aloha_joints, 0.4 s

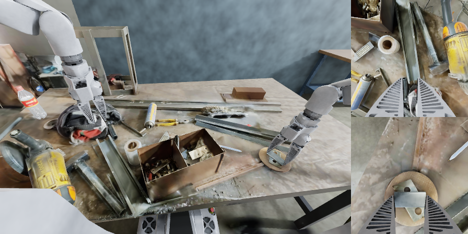R joints 7 -58 -136 -47 14 48 55, 200 -481 33, -9 15 -98, 87 49 -1, 76. L joints -53 55 153 -93 -5 -36 -61, 241 350 234, 5 3 -100, -50 87 0, 34. Base. Camera -222 24 620, 78 0 -63, 0 -100 1
[-0.917, 0.961, 2.667, -1.631, -0.079, -0.632, -1.068, 0.28, 0.118, -1.021, -2.376, -0.820, 0.236, 0.844, 0.956, 0.63, 0.000, 0.000, 0.000]

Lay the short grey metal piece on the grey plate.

[-0.917, 0.961, 2.667, -1.631, -0.079, -0.632, -1.068, 0.29, 0.121, -1.025, -2.375, -0.832, 0.233, 0.840, 0.947, 0.76, 0.000, 0.000, 0.000]
